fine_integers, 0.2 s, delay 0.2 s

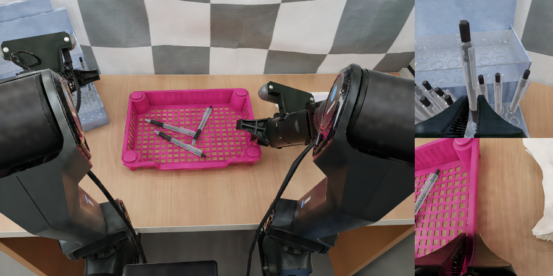R 239 -132 43, 50 34 -80, 4 -93 -37, 7. L 321 298 142, 79 34 -51, 37 -93 -4, 9. Camera -192 1 581, 62 -3 -78, -2 -100 2
23926,-13165,4343,-26678,890,-7239,703,32080,29783,14175,-25162,-4568,-14126,899

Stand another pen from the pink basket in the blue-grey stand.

23645,-13091,4051,-26687,915,-6984,108,32018,29748,13948,-24948,-4603,-14207,300
